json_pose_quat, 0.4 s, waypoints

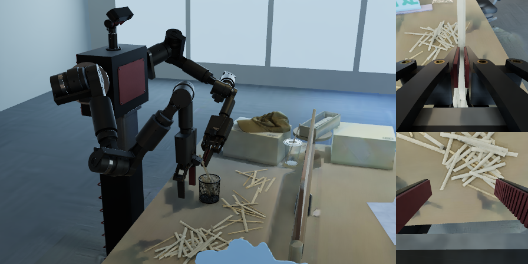R 446 -434 181, 0 2 -100, -1 -100 -2, 86. L 422 -184 182, -7 -82 -57, -100 8 1, 6. Camera 943 -1675 885, -32 88 -34, 94 35 0
{"right": {"position": [0.446, -0.434, 0.181], "rotation": [0.011, -1.000, 0.006, -0.001], "gripper": 0.086}, "left": {"position": [0.422, -0.184, 0.182], "rotation": [0.345, 0.600, -0.650, 0.314], "gripper": 0.006}}

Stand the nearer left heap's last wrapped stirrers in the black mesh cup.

{"left": {"position": [0.423, -0.175, 0.166], "rotation": [0.356, 0.589, -0.647, 0.328], "gripper": 0.000}}
